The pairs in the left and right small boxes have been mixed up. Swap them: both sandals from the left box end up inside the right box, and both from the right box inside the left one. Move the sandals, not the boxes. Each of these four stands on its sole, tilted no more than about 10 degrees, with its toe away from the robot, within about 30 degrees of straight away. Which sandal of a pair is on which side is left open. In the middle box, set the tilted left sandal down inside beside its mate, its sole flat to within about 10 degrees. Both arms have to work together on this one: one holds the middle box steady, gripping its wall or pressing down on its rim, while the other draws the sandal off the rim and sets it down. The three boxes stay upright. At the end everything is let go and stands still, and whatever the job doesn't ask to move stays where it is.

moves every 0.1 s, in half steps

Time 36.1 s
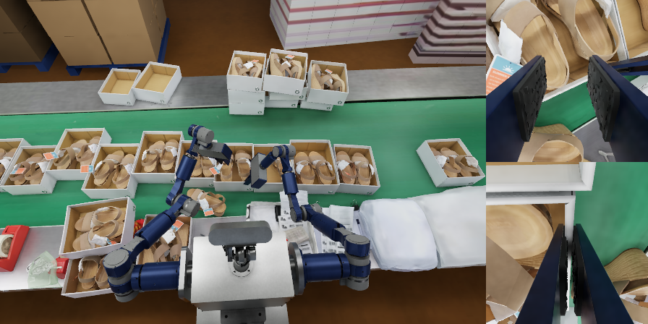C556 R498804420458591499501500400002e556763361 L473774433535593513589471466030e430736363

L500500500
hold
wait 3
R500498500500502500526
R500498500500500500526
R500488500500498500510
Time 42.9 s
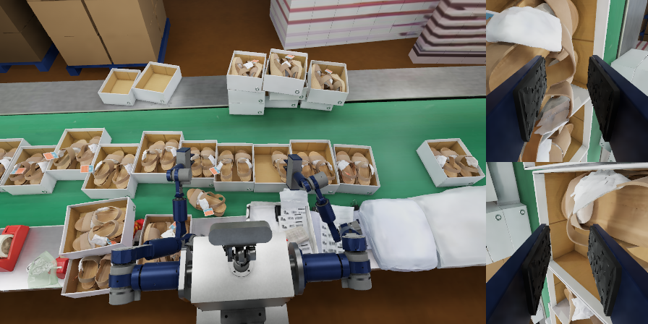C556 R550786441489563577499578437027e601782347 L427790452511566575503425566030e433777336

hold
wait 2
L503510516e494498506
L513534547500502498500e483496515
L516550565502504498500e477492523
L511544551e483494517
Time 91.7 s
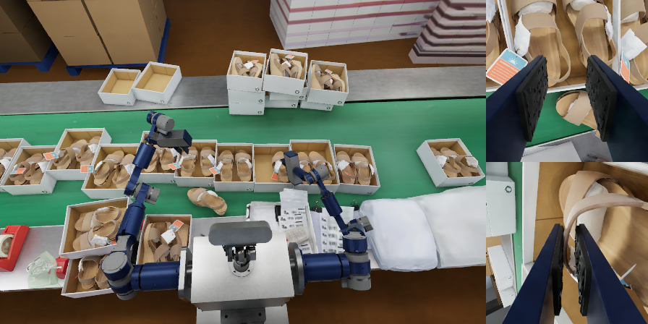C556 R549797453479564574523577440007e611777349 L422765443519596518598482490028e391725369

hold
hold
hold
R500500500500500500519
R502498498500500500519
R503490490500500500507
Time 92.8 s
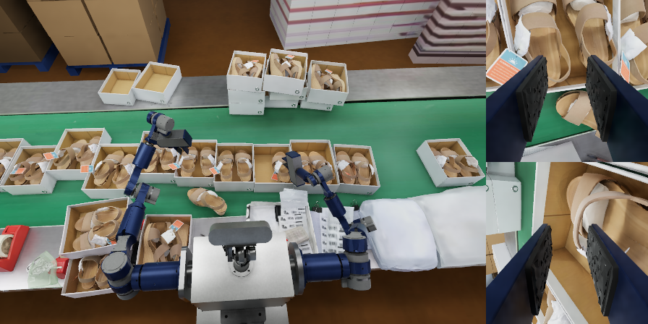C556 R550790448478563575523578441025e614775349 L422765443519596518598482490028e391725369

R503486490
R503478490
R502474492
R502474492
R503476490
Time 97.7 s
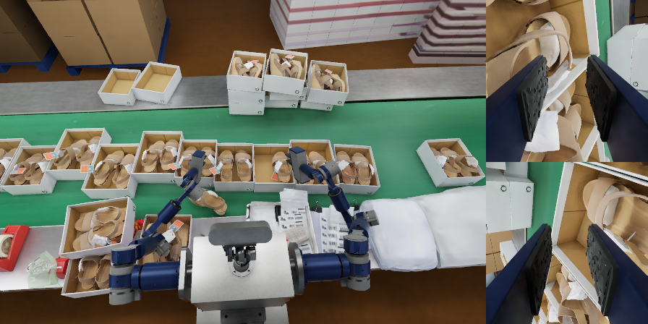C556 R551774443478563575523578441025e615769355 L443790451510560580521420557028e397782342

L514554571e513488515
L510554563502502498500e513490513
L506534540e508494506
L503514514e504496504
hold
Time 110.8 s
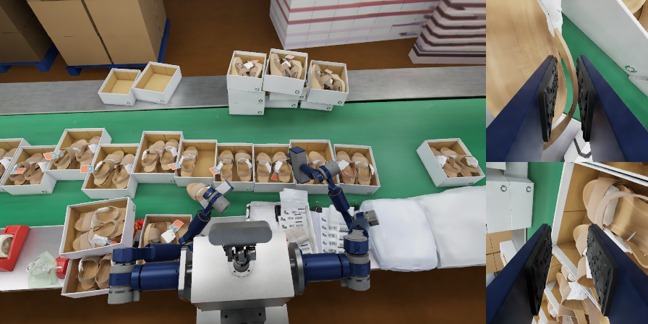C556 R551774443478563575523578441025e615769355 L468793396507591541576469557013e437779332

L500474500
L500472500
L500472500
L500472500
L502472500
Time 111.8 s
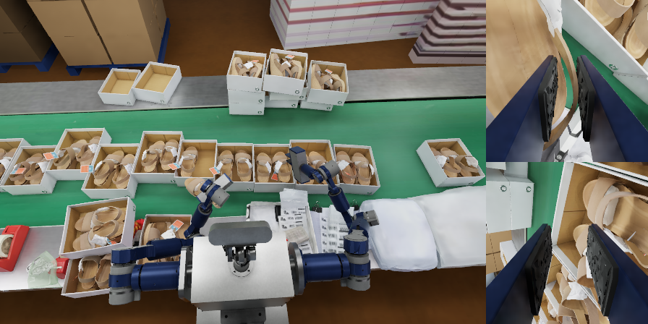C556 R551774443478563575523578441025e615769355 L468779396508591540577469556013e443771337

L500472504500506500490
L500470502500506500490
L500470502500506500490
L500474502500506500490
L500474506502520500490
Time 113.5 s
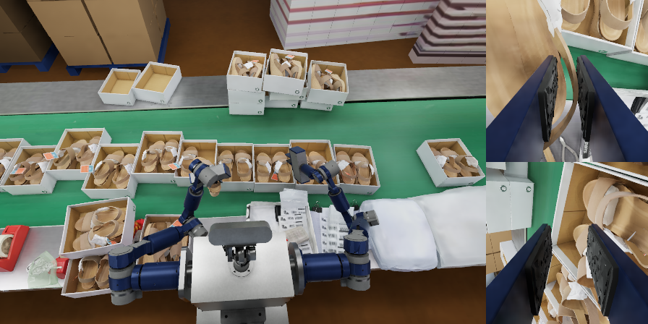C556 R551774443478563575523578441025e615769355 L467768405518593532596477514013e438758351

L473526577495536518490e443470547
L465524584493536512490e435462548
L455518585490534503490e429454550
L453506581490532495490e429444546
L454496573493526488490e432444538
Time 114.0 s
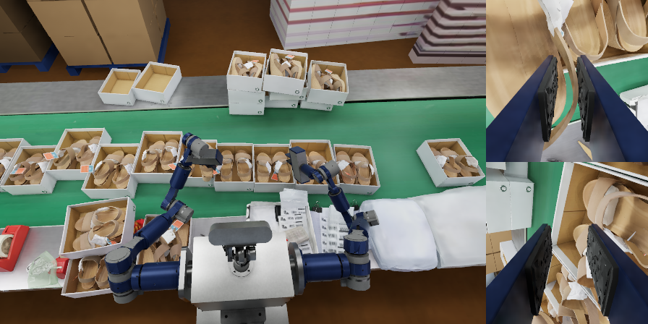C556 R551774443478563575523578441025e615769355 L457773427523596518596481482013e421746363

L454486563495520482490e434446530
L463476554499514480490e445450523
L474474540501508482490e459460516
L483482523501504488490e475476509
L494492508e492490504
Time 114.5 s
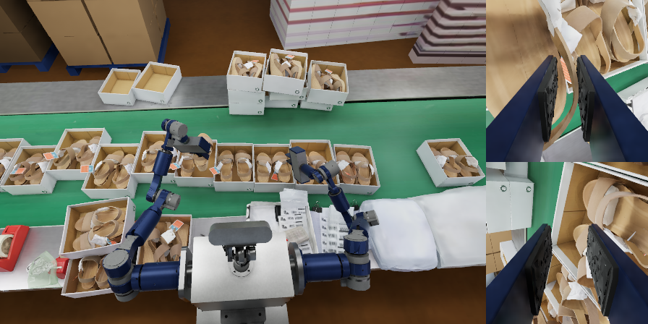C556 R551774443478563575523578441025e615769355 L449769437538592515591467473013e409737368

hold
hold
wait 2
L502538502e498526494
L506610500e497576478
L506624494500502500490e498586472
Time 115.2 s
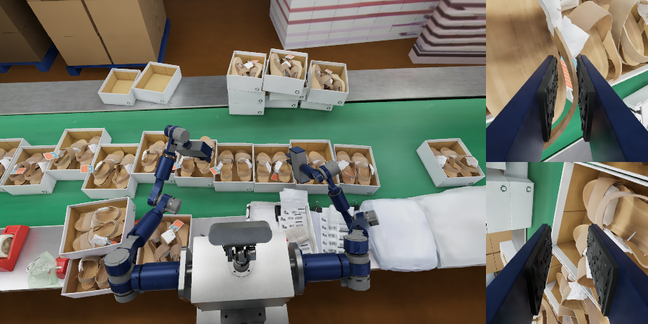C556 R551774443478563575523578441025e615769355 L451781438539591515590466472013e409744366

L503568490e499546484
L500512498
hold
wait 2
L502530504e498514494
L499586510e495538484
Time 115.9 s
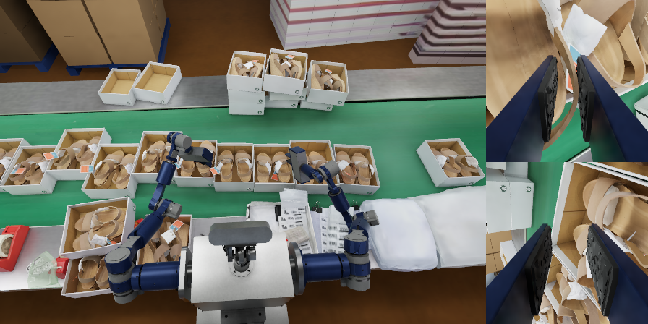C556 R551774443478563575523578441025e615769355 L451791439539591516590467471013e409750364

L498598508e495542482
L498554498e497524488
L500508500
hold
hold
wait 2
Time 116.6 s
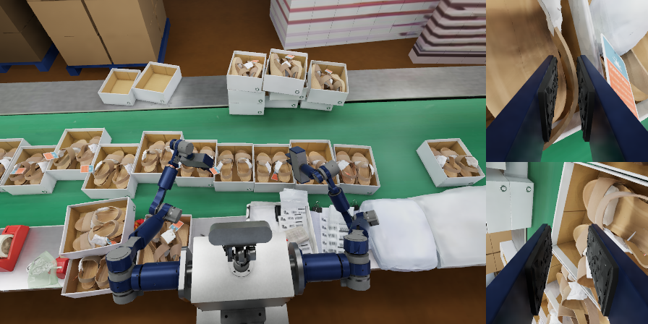C556 R551774443478563575523578441025e615769355 L450802439538591515590467472013e408755362

L500500500500500498514
L500498500500500498514
L498498500500500500505
L498500500
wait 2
L486460505e493476512
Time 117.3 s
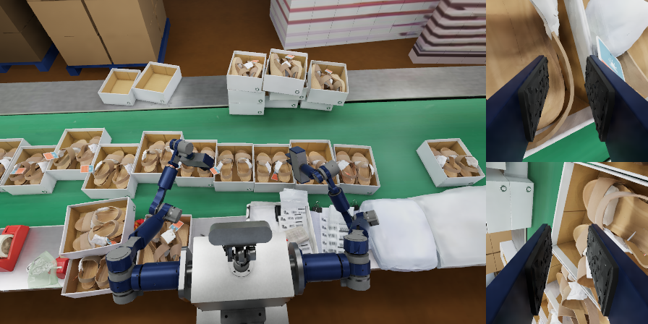C556 R551774443478563575523578441025e615769355 L450799439539591515590466471027e408754362

L461384514e482430531
L457368513e480418533
L478432507e489458515
L496486502
hold
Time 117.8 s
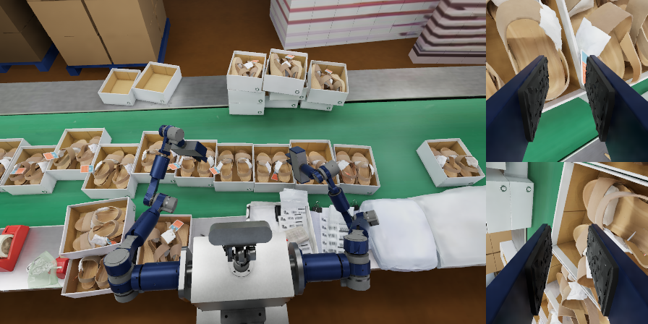C556 R551774443478563575523578441025e615769355 L444780441539591516590467470027e405743367

hold
hold
hold
hold
hold
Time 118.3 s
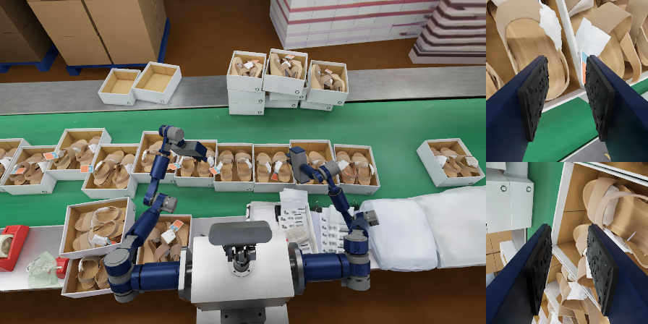C556 R551774443478563575523578441025e615769355 L444780441539591516590467470027e405743367

hold
hold
hold
hold
hold
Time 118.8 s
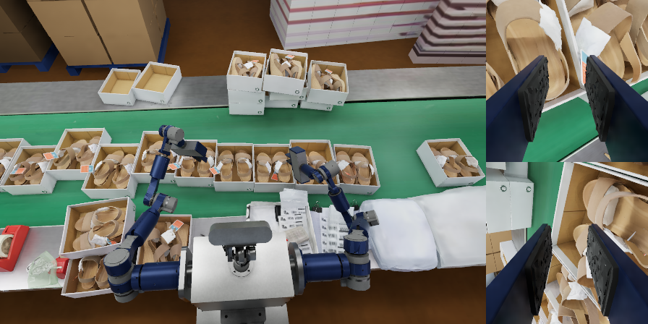C556 R551774443478563575523578441025e615769355 L444780441539591516590467470027e405743367

done
